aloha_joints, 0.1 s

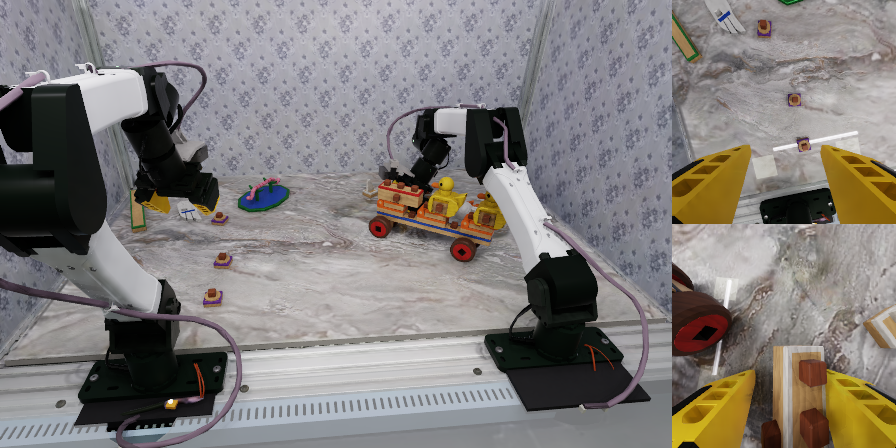R joints 5 154 141 -78 -30 -89, 494 -170 14, -7 50 -86, 100 9 -3, 61. L joints -2 62 58 -64 5 10, 234 288 167, 36 -8 -93, -21 -98 0, 70. Camera -441 78 510, 86 -8 -50, -9 -100 0
[-0.027, 1.088, 1.010, -1.120, 0.083, 0.180, 0.75, 0.092, 2.693, 2.457, -1.358, -0.531, -1.561, 0.66]

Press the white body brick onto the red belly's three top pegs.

[-0.027, 1.088, 1.010, -1.120, 0.083, 0.180, 0.75, 0.094, 2.673, 2.448, -1.349, -0.521, -1.559, 0.66]
